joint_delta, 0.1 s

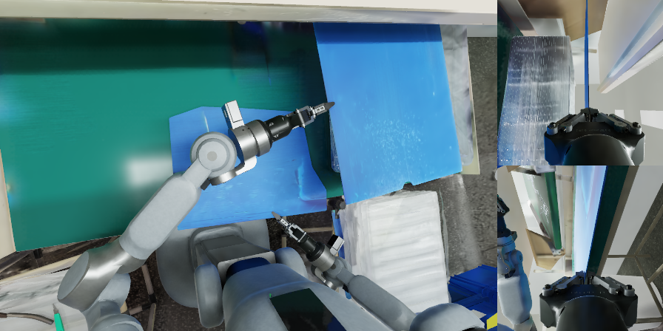R joints -117 50 4 88 94 0 -56, 137 -136 1, 76 64 -10, -7 -7 -100, 6. L joints 53 -69 11 -102 -120 26 -10, 425 -207 269, 31 -95 1, -1 1 100, 2. Camera 325 154 824, -3 -26 -96, -11 -96 27

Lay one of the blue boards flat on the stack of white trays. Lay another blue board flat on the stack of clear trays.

R500500500500500500500494 L413433561605492502511498
